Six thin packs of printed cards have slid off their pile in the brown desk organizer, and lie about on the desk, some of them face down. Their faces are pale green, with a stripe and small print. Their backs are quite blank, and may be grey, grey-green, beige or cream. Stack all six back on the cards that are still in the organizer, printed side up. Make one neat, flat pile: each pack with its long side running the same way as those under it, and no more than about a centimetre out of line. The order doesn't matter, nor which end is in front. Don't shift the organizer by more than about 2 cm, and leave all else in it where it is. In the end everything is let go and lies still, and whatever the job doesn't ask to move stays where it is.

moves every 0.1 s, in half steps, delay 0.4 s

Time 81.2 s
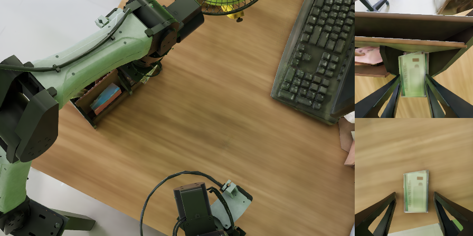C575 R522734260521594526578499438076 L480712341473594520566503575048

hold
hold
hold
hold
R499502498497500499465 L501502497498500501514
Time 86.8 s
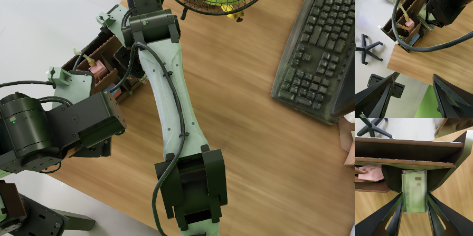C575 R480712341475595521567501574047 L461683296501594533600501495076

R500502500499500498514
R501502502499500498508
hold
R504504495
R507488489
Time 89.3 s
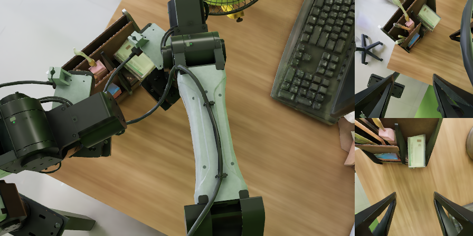C575 R497699324475595519567503574076 L461683296501594533600501495076

R503504501
R501504502
R501504502
R501504502
hold
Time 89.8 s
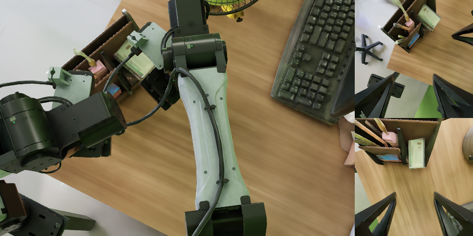C575 R497697324474594521567502574076 L461683296501594533600501495076

R501504502
R501504502
hold
hold
hold
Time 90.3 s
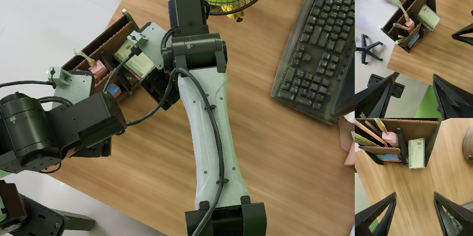C575 R497697324474594521567502574076 L461683296501594533600501495076

hold
hold
hold
hold
hold
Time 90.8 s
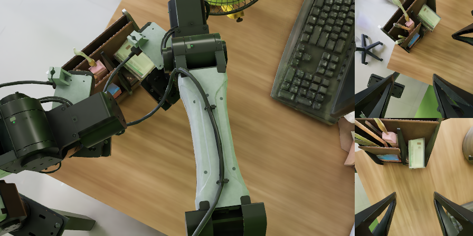C575 R497697324474594521567502574076 L461683296501594533600501495076

done
